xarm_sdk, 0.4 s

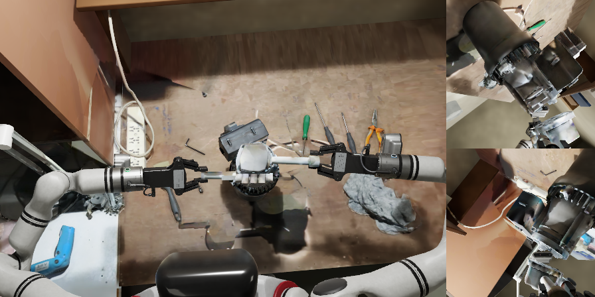R 318 -265 320, 22 96 -14, -80 10 -59, 27. L 306 6 311, 4 -98 -20, 80 -9 59, 21. Camera 63 -39 1130, 35 -1 -94, -8 -100 -2
right.set_servo_cartesian([317.6, -265.2, 320.2, -103.3, 52.6, -23.7])
right.set_gripper_position(362)
left.set_servo_cartesian([306.4, 5.6, 311.3, 108.9, 51.1, 17.1])
left.set_gripper_position(288)

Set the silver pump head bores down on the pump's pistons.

right.set_servo_cartesian([330.2, -267.5, 319.8, -115.0, 59.9, -34.8])
right.set_gripper_position(0)
left.set_servo_cartesian([317.0, 2.3, 314.4, 120.3, 58.7, 28.5])
left.set_gripper_position(0)
